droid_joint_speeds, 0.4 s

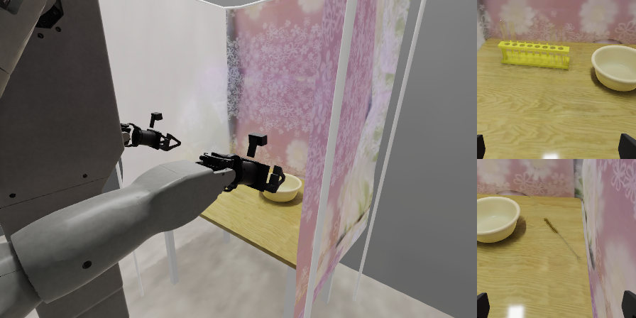R joints 31 -4 -3 127 -5 -26 -1, 448 -253 344, 94 -2 -34, -1 -100 1, 89. L joints -30 3 2 -126 3 25 1, 454 238 347, 95 -1 -32, -1 -100 0, 89. Torso joints -102. Base. Camera -55 -591 610, 70 63 -34, 67 -74 0

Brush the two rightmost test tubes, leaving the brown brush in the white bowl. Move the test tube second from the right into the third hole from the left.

[0.00, 0.00, 0.00, 0.00, 0.00, 0.00, 0.00, 0.01, 0.00, 0.00, 0.00, 0.00, 0.00, 0.00, 0.00, 0.02, 0.000, 0.045, 0.016, 0.000]
